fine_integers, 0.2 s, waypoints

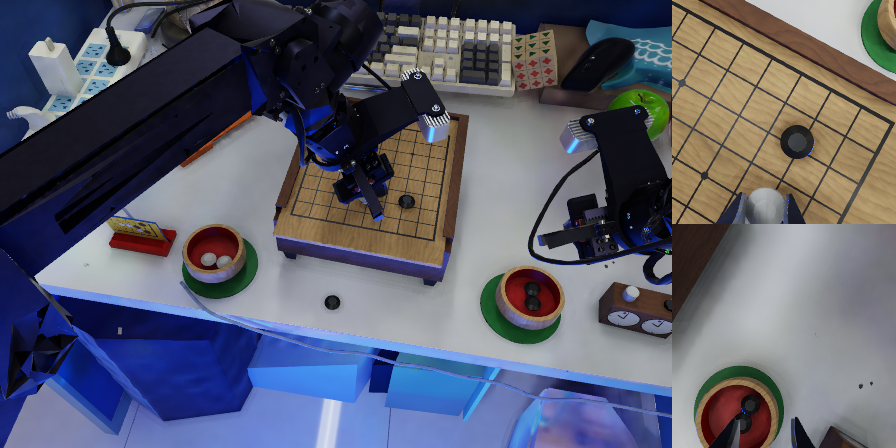R 435 -233 136, 49 20 -85, 39 -92 1, 23. L 472 -21 128, 22 -43 -87, -91 -42 -2, 17. Camera 75 -28 605, 57 8 -82, 13 -99 0
43535,-23344,13559,-28640,-5776,-8295,2319,47236,-2067,12750,23695,-15282,6291,1745

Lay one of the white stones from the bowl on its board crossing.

43520,-23343,13559,-28640,-5778,-8293,2278,46825,-2498,12602,23472,-15316,6058,0
